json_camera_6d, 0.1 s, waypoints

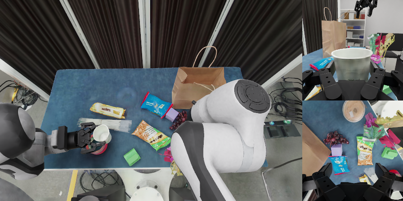R 126 83 598, -17 28 94, -62 72 -32, 85. L -220 155 730, 98 -17 10, 19 89 -42, 65. Camera 869, -1 -41 -91
{"right": {"position": [0.126, 0.083, 0.598], "rotation": [0.770, 0.636, -0.054, -0.615, 0.718, -0.325], "gripper": 0.085}, "left": {"position": [-0.220, 0.155, 0.730], "rotation": [0.018, -0.433, -0.901, 0.192, 0.886, -0.422], "gripper": 0.065}}

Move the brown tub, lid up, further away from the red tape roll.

{"right": {"position": [0.160, 0.122, 0.591], "rotation": [0.908, 0.414, 0.073, -0.358, 0.853, -0.379], "gripper": 0.085}, "left": {"position": [-0.282, 0.182, 0.738], "rotation": [0.005, -0.412, -0.911, 0.189, 0.895, -0.403], "gripper": 0.065}}
